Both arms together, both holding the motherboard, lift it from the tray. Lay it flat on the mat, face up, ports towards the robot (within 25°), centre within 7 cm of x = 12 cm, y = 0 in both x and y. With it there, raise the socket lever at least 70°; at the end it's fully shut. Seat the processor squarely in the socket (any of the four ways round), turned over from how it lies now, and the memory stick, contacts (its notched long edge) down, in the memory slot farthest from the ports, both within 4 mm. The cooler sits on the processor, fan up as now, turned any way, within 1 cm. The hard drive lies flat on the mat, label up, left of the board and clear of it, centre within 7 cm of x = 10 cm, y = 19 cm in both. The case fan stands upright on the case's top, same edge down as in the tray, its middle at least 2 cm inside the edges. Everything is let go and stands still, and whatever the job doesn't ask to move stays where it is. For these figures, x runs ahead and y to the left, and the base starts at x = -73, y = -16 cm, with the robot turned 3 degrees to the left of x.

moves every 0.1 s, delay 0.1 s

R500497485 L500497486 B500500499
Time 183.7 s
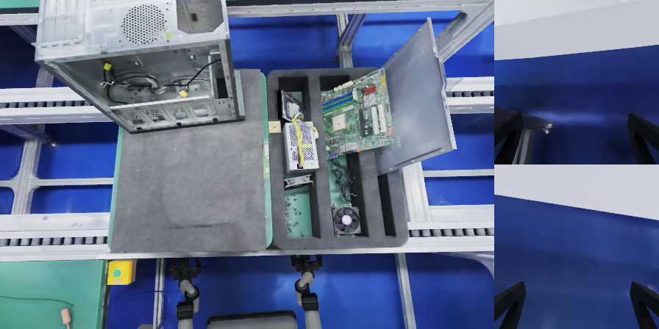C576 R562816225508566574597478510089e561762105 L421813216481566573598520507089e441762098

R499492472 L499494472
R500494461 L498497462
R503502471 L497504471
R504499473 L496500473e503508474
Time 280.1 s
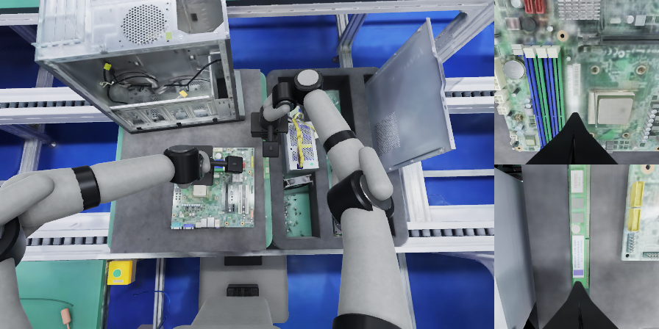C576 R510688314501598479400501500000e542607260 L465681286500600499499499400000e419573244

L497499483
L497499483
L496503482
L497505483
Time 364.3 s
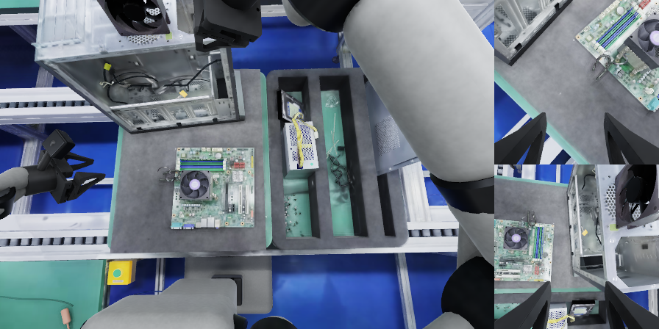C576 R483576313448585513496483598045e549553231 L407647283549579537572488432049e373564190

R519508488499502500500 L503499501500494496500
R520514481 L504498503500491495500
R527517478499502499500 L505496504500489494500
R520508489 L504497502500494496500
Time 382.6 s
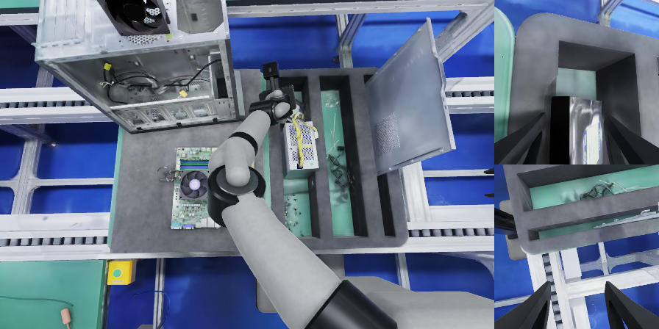C576 R619632272459591507516500599045e657564183 L524690355529574560593463501049e491600262

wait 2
L502499501
L505498502499499500500
L509496501
L510495500
L512494500
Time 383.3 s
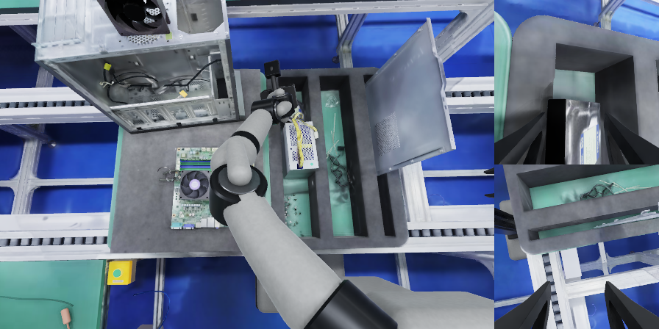C576 R619632272459591507516500599045e657564183 L525690355528575560593464502049e492600262

L516492500
L519494500500501499487
L520497501500501499487
L519499500500501499493
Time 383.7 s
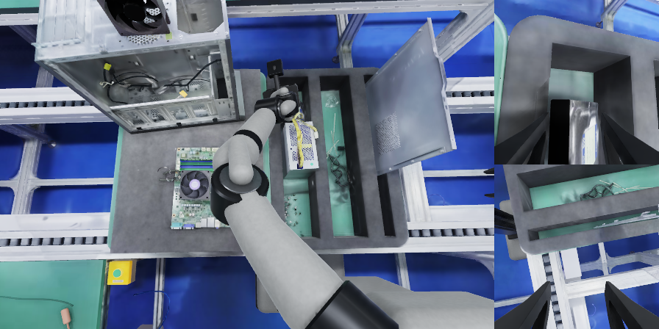C576 R619632272459591507516500599045e657564183 L528689355527575560593464503036e493600263

L516501500500501499489
L511503500500500500489
L510504500500500500494
L509505500
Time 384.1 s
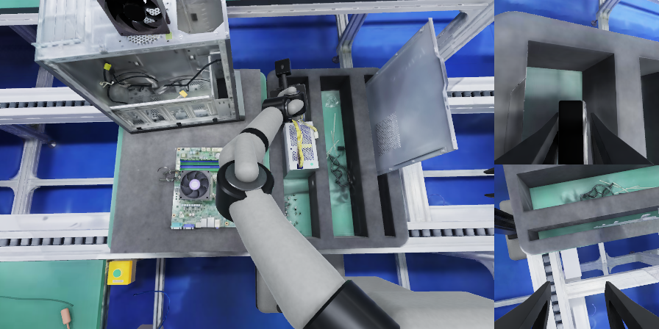C576 R619632272459591507516500599045e657564183 L533689355528575560593464501025e494601264

L504503500
L502501500500499501475
L501500500500499501475
L502500500500499500482
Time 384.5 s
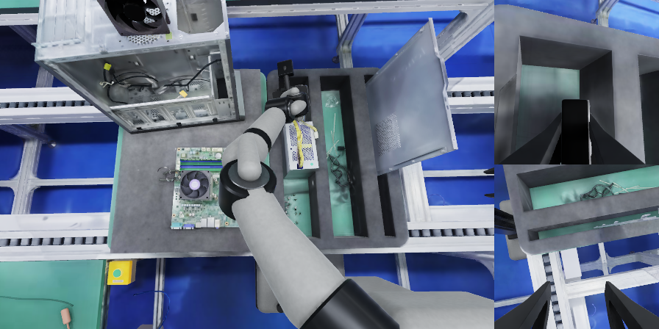C576 R619632272459591507516500599045e657564183 L534690355528575560593464502019e495602264

L501500500500500500482
L501500500501500500482
hold
hold
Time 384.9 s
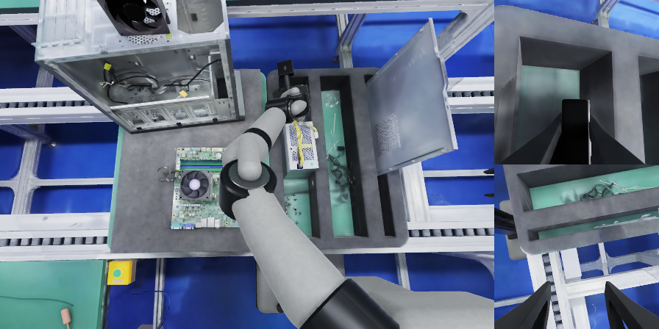C576 R619632272459591507516500599045e657564183 L534690356528575560593464502019e495602264

hold
hold
L497490501
L493482502
L491474503
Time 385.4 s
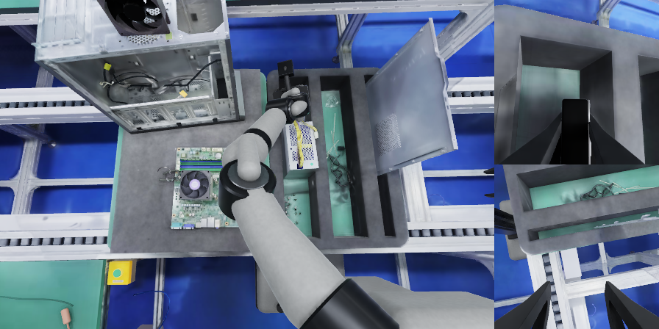C576 R619632272459591507516500599045e657564183 L534689355528575560593465501018e494600264

L487468507
L484459507
L482452506
L480445509
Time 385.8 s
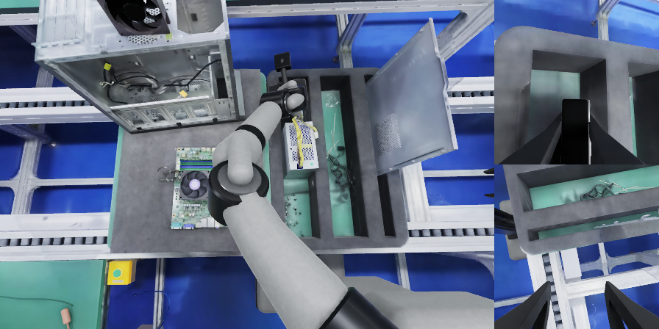C576 R619632272459591507516500599045e657564183 L529678355528576559594465501018e491593261

L479442510
L488445502503497493490
L497449493505497487490
L504459487506497483490
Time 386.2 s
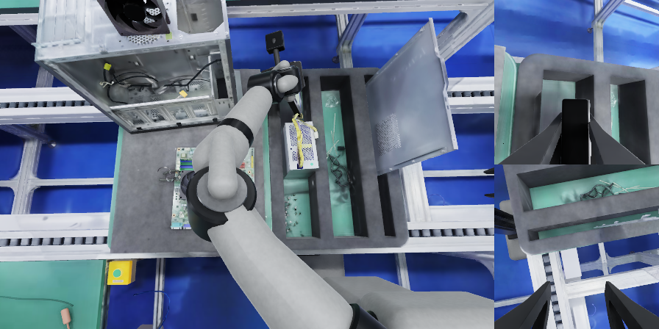C576 R619632272459591507516500599045e657564183 L526659354533572561590457502018e484584255

L505464488507495482490e473495474
L504470482506495482490e472499472
L504472479505496481490
L496481473503497484490
